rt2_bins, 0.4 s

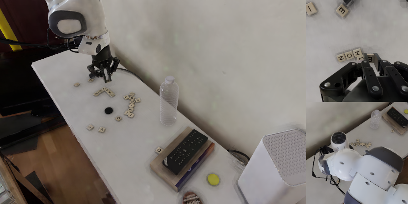R 526 31 48, 0 0 -100, 96 -28 0, 18. Camera 177 -588 575, 51 50 -70, 69 -73 -3

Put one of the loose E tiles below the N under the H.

0 116 129 128 127 128 186 254
